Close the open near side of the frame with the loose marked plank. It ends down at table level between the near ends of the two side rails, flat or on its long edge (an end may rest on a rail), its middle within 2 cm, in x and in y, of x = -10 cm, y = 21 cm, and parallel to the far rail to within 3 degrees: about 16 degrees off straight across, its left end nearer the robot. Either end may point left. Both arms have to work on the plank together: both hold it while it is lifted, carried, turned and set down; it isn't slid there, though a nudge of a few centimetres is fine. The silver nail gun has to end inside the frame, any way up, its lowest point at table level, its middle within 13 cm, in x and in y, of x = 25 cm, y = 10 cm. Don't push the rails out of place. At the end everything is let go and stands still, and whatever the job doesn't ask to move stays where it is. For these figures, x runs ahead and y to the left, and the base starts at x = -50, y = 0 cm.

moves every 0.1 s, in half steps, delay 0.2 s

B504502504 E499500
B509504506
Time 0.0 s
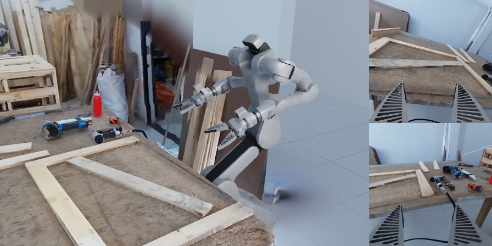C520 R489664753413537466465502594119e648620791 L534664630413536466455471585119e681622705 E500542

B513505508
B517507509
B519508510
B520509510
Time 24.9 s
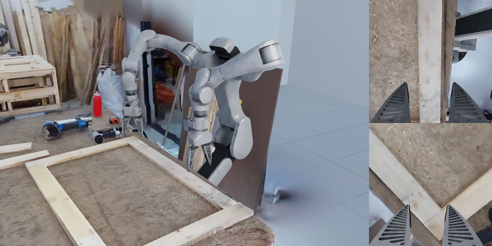C520 R426685700501600500401501515080e451568763 L520680588501600501581499558104e579540570 E500542

R439488534499530504500 L496500499
R452492531500524503500
R458496536500526500492
R451496546500532500492
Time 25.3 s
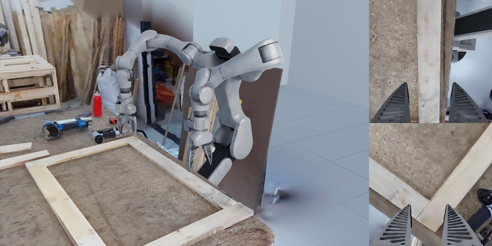C520 R419685706500600500405500531080e453569766 L519680588500600501582500558104e578539570 E500542

R457496538502526501500
R458494536502526501500
R451496546500532500500
R460498537500524500500
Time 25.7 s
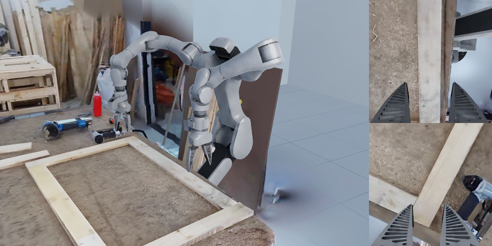C520 R410684714500600500414500551072e454571767 L519680588500600500582500558104e578539570 E500542

R461498538502524501492e498494499
R456498545500530500492e496492495
R454494538500524503500
R463494530502522501500
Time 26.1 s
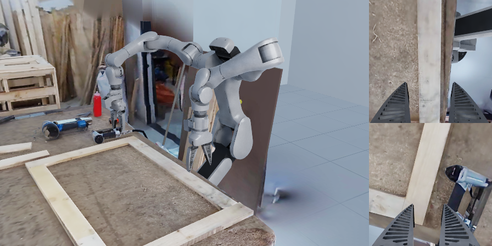C520 R401684723500600500426501567063e453571767 L519680588500600501582500558104e578539570 E500542

R467498530502520501500
R467500530502518501500
R477500520500514500500
R480498517502510501496 Le496492505
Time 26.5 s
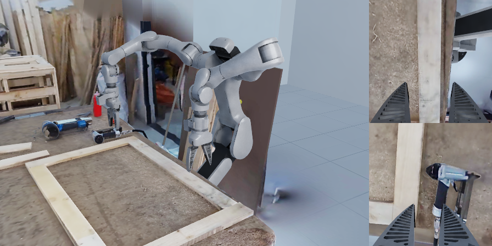C520 R395683728500600499436500577063e453570766 L519680588500600501582500558104e578539570 E500542

R483498512500508500500 Le496490505
R483498512500508500500 L497498498
R486500512502508501500
R488500509502506501500
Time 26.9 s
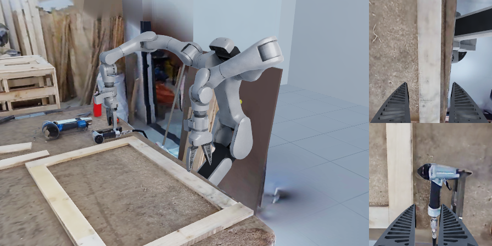C520 R392683731500600500441500581059e452570765 L519680588500600500582500558104e578538571 E500542

R490498507
R489498504500504500500
R488498506
R490498507500504500500
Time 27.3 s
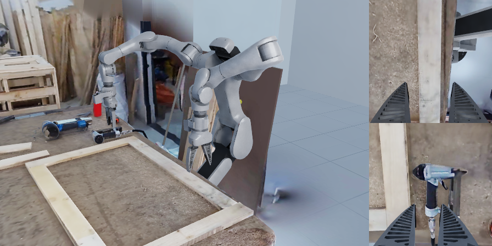C520 R391683732500600500444500583059e451570765 L519680588500600500582500558104e577538571 E500542

R491498506
R496500502
hold
hold
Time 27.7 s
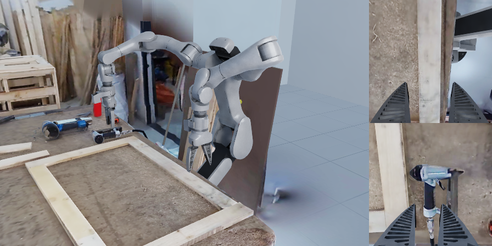C520 R389683733500600500446500584059e451570764 L519680588500600501582500558104e577538571 E500542

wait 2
R497508500
R497516500500502500500
R499532502
R499544502502504501500
R502546501
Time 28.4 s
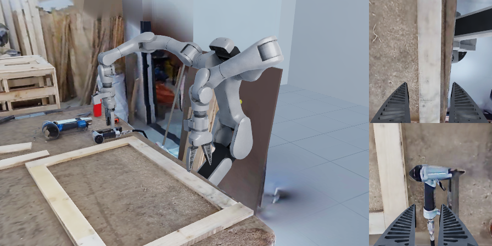C520 R389686733500600500446500584059e451572764 L519680588500600501582500558104e577538571 E500542

R502542504
R502534501e499524502
R502528501e499522502
R508528513
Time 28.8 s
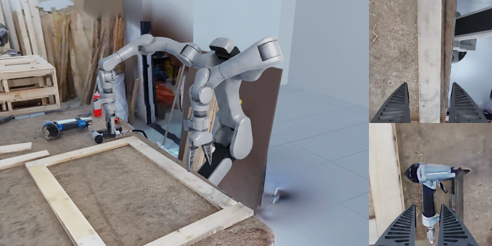C520 R388693731499600499447500585059e450574763 L519680588500600501582500558104e577538571 E500542

R501520508
R498514506
R498510503
R498510503
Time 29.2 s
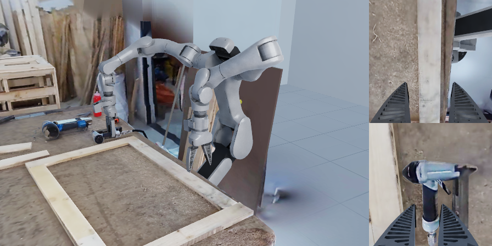C520 R389697733500600500448500585059e450577763 L519680588500600501582500558104e577538571 E500542

R496510502
R496508502
R498506503
R499504502
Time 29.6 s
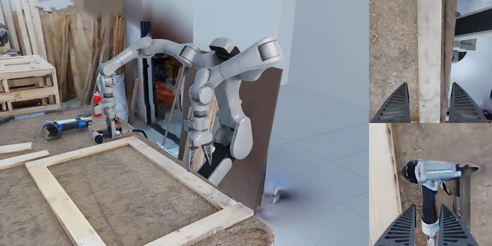C520 R389700733500600500448500585059e449578763 L519680588500600501582500558104e577538571 E500542

R499502502500500500488
R499502502500500500488
hold
hold
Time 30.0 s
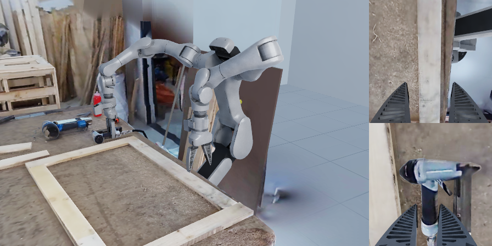C520 R390700733500600500448500585045e449578763 L519680588500600501582500558104e577538571 E500542

hold
hold
R497498500500498500460
R497500500500498500460
R501500498500500500465
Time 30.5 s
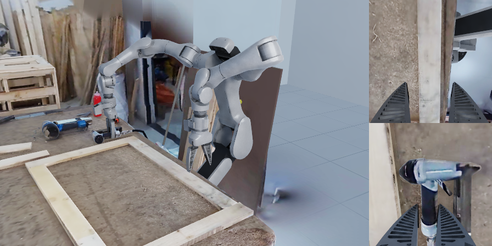C520 R389700734500600500447500585037e449578763 L519680588500600501582500558104e577538571 E500542

R501500498500500500465
R501500498500500500465
hold
hold
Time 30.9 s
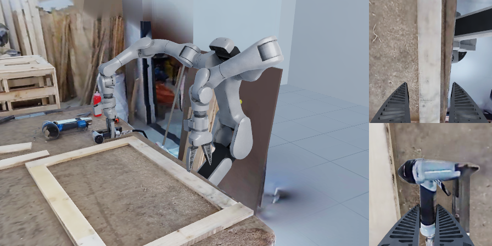C520 R389700734500600501447499585037e449578763 L519680588500600501582500558104e577538571 E500542

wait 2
R501490498
R501480498
R499458502
R498440503
R495422496
R495412494
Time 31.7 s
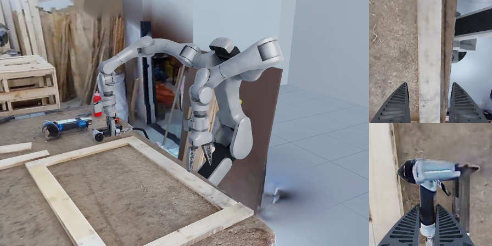C520 R390694733501600500448500585037e450576763 L519680588500600501582500558104e577538571 E500542

R499422472499496502490
R502436454499494502490
R505460436498492503490
R503480432499490504490
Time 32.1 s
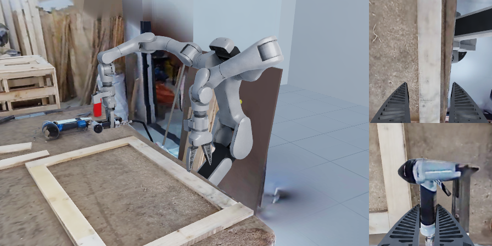C520 R391680727501600499446501584036e450571763 L519680588500600501582500558104e577538571 E500542

R502488434500490503490
R503494432500490503490
R506500435500490503490
R507500430500490503490
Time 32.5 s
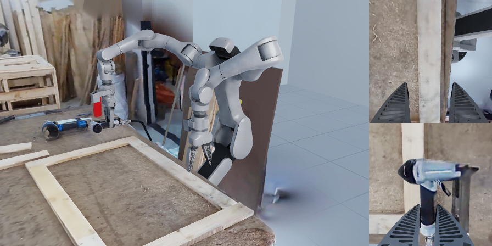C520 R392677714499600498441501581036e448567759 L519680588500600501582500558104e577538571 E500542

R502500454500494503490
R503500452500494503490
R504500441500492503490
R508500423499490502490
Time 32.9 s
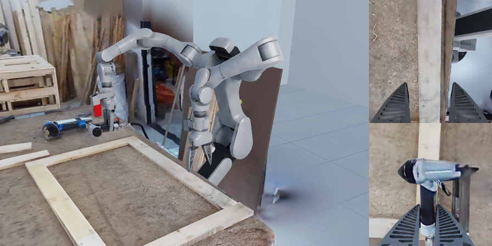C520 R394677703498600498437500578036e445564753 L519680588500600501582500558104e577538571 E500542

R503502452502494501490
R503500452500494503490
R500498440499492504490
R504498421498490503490
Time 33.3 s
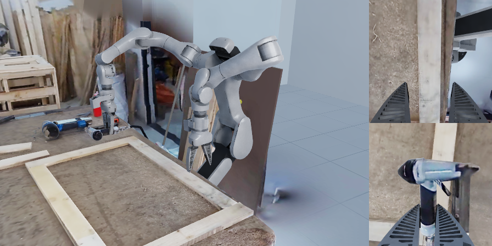C520 R396678691497600497434500575036e443562746 L519680588500600501582500558104e577538571 E500542

R503500450499494502490
R500502450499494502490
R501500436498492503490
R507498418498492503490
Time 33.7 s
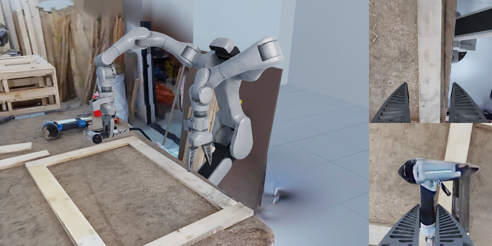C520 R398678680497600496430500571036e441561738 L519680588500600501582500558104e577538571 E500542

R501498446499494502490e495490456
R498500446498494503490
R496500435499492504490
R501498418498492503490
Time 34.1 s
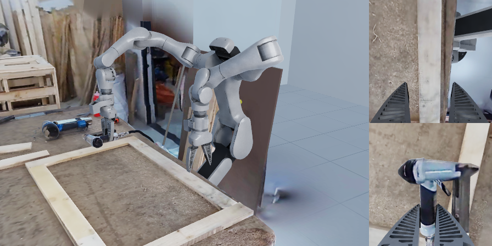C520 R400678668497600495426501568036e439561730 L519680588500600501582500558104e577538571 E500542

R502498444498494503490
R502500447498494503490
R503498432498492503490
R505498416498492503490
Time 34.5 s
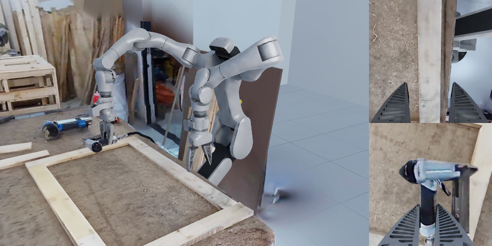C520 R401679656496600494423500564036e439561721 L519680588500600501582500558104e577538571 E500542

R504500445499494502490
R504504448499494502490
R502508437498492503490
R503508432498492503490
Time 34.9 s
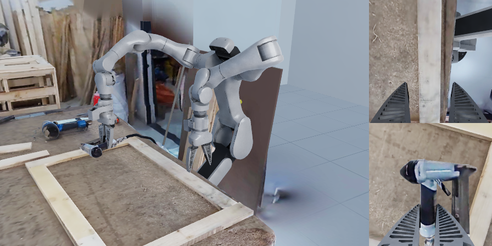C520 R403679644495600493420501560036e439563711 L519680588500600501582500558104e577538571 E500542

R501526446500494503490
R501540456500494503490
R502532471
R498530483
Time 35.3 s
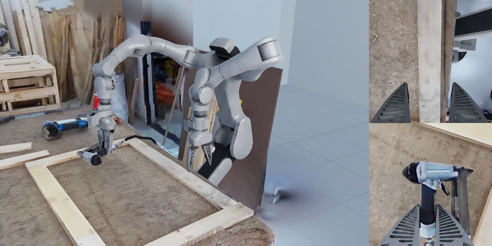C520 R404684633495600492418500557036e440568703 L519680588500600501582500558104e577538571 E500542

R491532488
R493534490
R493526492
R493520492
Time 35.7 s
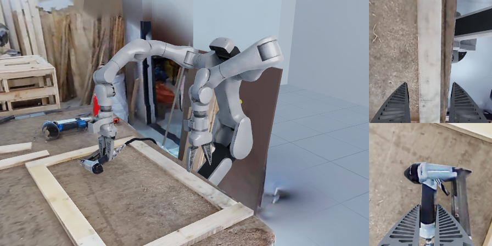C520 R405690631495600492417500556036e440572700 L519680588500600501582500558104e577538571 E500542

R492516494
R492514494
R491510496
R494512498
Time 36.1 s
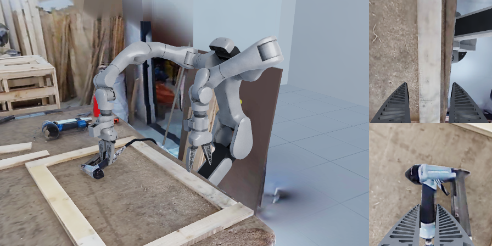C520 R405694630495600492417501556036e440575699 L519680588500600501582500558104e577538571 E500542

R496512499
R496514499
R496514502
R496510502
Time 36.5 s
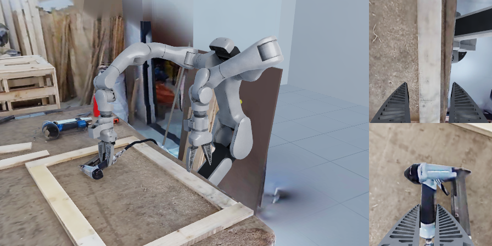C520 R404696630495599491417501556036e440576699 L519680588500600501582500558104e577538571 E500542

R496506502
R498506503
R498506503
R496506502
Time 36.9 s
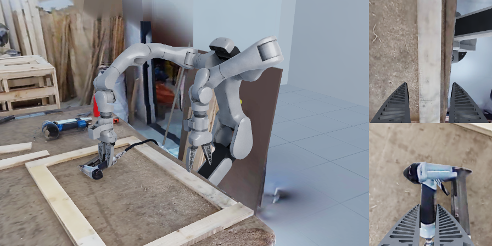C520 R404696630495599491417501556036e440577699 L519680588500600501582500558104e577538571 E500542

R498506503
R498506503
R498504503
R498504503
R498504503
R498504503
R498504503
R498504503
R498504503502498501523
R498504503502498501523
R499504502500500500521
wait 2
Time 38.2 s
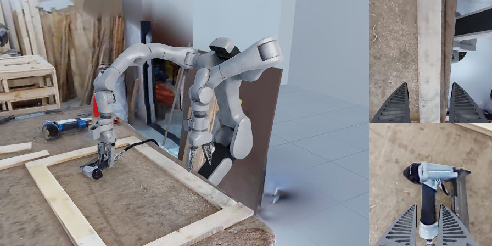C520 R404697630494599491417500556056e440577699 L519680588500600501582500558104e577538571 E500542

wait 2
R499494502
R499486504
R501466506
R502450504
R505434506
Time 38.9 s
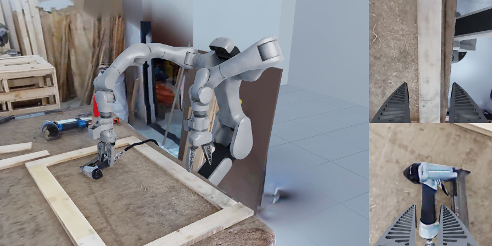C520 R404695630494599491417500556057e440575700 L519680588500600501582500558104e577538571 E500542

R507424510
R513418520
R520420530
R522428537
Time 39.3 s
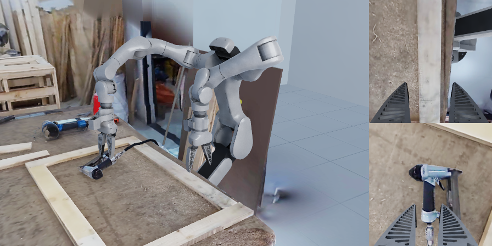C520 R406682633495599491417500556057e440566704 L519680588500600501582500558104e577538571 E500542

R522436537
R518454526
R511468516
R507482508
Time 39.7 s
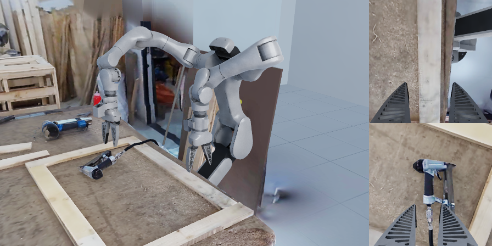C520 R410672639495599492417500556057e441557712 L519680588500600501582500558104e577538571 E500542

R503490502
R501496498
hold
hold
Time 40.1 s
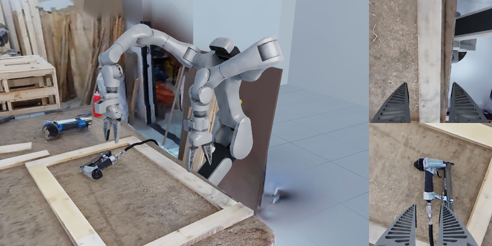C520 R411669641494599491417500556057e441555715 L519680588500600501582500558104e577538571 E500542

hold
hold
hold
hold
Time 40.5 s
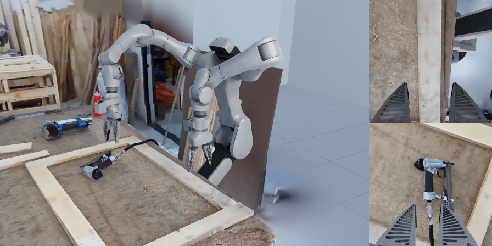C520 R411669641495599491417500556057e441555715 L519680588500600501582500558104e577538571 E500542

hold
hold
hold
hold
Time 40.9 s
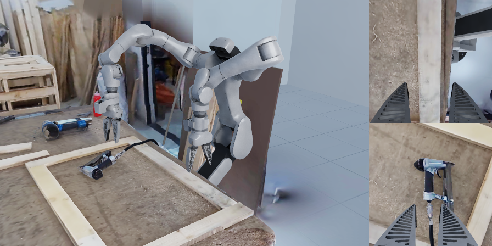C520 R411669641494599491417500556057e441555715 L519680588500600501582500558104e577538571 E500542

hold
hold
hold
hold
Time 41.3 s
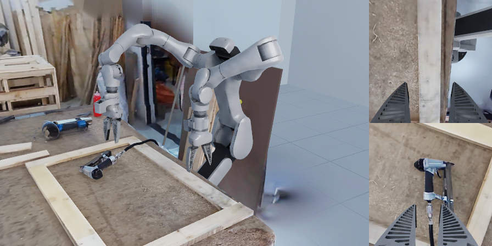C520 R411669641494599491417500556057e441555715 L519680588500600501582500558104e577538571 E500542

done
